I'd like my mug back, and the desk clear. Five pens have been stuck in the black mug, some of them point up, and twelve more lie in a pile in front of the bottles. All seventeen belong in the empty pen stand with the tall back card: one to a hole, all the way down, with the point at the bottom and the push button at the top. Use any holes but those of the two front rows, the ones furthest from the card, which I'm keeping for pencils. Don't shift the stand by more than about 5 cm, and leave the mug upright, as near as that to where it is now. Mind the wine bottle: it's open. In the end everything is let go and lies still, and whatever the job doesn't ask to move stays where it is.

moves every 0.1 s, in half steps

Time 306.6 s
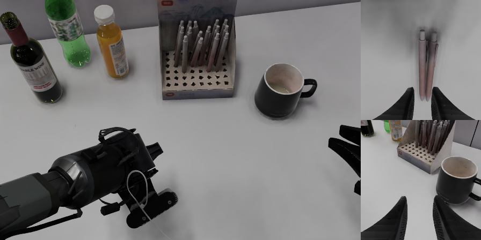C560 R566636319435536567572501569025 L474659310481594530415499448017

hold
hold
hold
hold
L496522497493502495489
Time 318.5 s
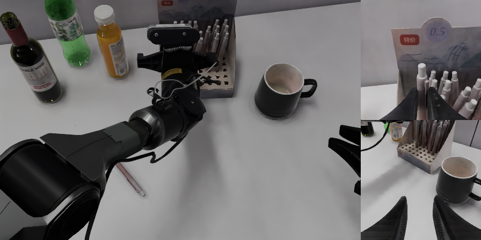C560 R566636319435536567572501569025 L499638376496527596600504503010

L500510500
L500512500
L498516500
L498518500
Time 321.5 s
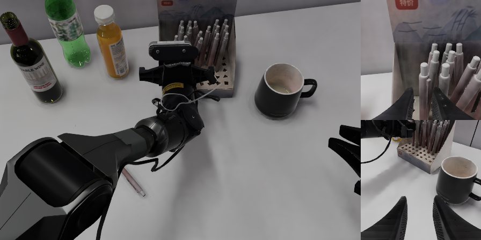C560 R566636319435536567572501569025 L499648376496528596600504503018

hold
hold
hold
hold
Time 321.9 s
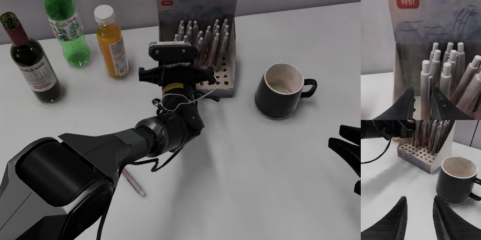C560 R566636319435536567572501569025 L499648376496528596600504503018

L502496482
L503494462
L501496434490522515500
L497492415480540528500
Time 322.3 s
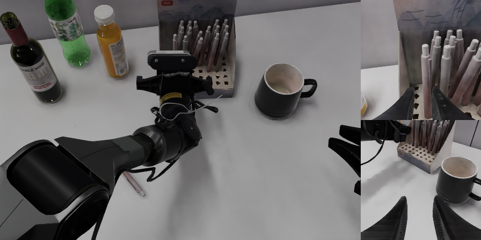C560 R566636319435536567572501569025 L498650369499531595600509499018

L492494410472564545500
L485500413467578554500
L475510412465586564500
L470516409467588570500
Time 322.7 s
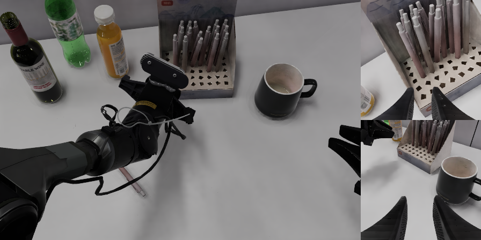C560 R566636319435536567572501569025 L495649355524551582584531456018

L470518405470588575500
L468520403474588577500
L468520405475588579500
L464520407477586582500
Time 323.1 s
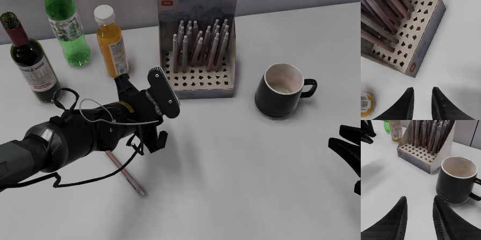C560 R566636319435536567572501569025 L490652340534574557535547419018

L459520412479582584500
L458512420483580584500
L461508424485578585500
L463506425485578587500
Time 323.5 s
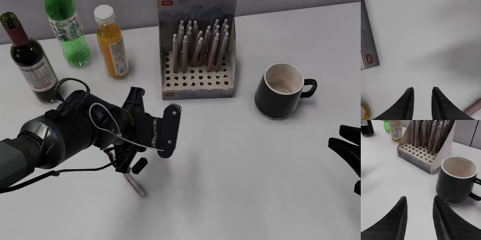C560 R566636319435536567572501569025 L485655327517592536474539412018

L463506429484576589500
L458506432484574591500
L460512436486560579500
L459520440487546565500
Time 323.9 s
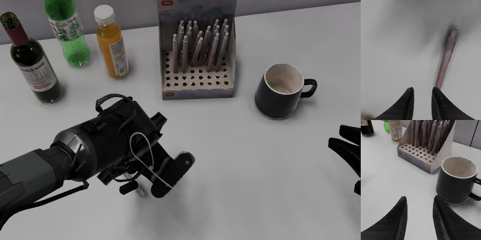C560 R566636319435536567572501569025 L480656317488595528430512430018

L469524460493526541500
L475530473495512524500
L480524483494502513500
L485516488497500508500
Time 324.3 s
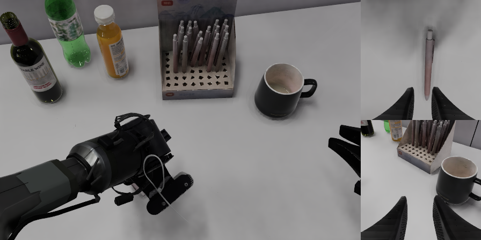C560 R566636319435536567572501569025 L478659314480594528423503436018

L489508492497500506500
L489506492
L489506492497500506500
L489506492
L493504493
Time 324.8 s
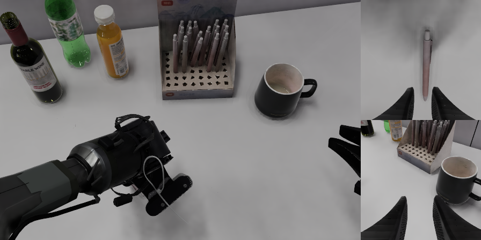C560 R566636319435536567572501569025 L478659313479594527423502436018

L495504495
L496502497
L494502497
L496500497
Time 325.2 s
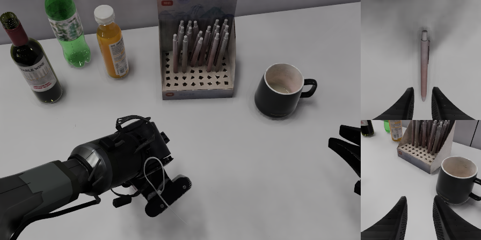C560 R566636319435536567572501569025 L477660313478594527423501436018

hold
hold
hold
hold
L502536498
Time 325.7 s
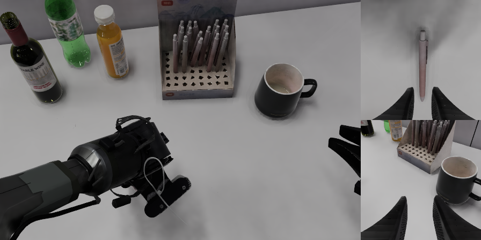C560 R566636319435536567572501569025 L477660312477594527423500436018

L502572498
L504582501
L505574507
L507550509
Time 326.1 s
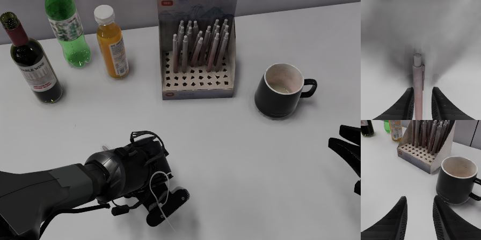C560 R566636319435536567572501569025 L476672312476594526423498436018

L503536508
L501520508
L501510506
L499508504
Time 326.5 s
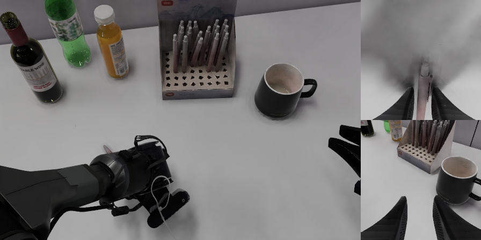C560 R566636319435536567572501569025 L476674312476593527423499436017

L500508502
L500508502
L500508502500500498483
L500508502500502498483
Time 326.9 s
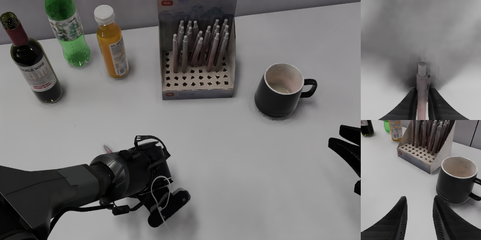C560 R566636319435536567572501569025 L477674313478593528423500437011

L498506498498500500490
L496506497498500500490
L496506497498500500490
L496484497
L496462497
L516428504
